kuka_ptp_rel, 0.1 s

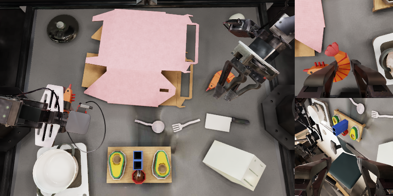R joints -35 -27 41 54 71 23, 12 -170 239, -53 60 -60, 1 -70 -71, 46. L joints -10 -19 48 12 57 -4, -6 223 93, 12 -12 -98, -97 18 -14, 25. Camera -107 -8 698, 24 1 -97, -1 -100 -1

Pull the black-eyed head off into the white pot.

R: GRIP(46.3)
L: PTP_REL {A1 -1.41, A2 -0.07, A3 -0.62, A4 1.68, A5 -0.37, A6 1.52}
L: GRIP(0.0)
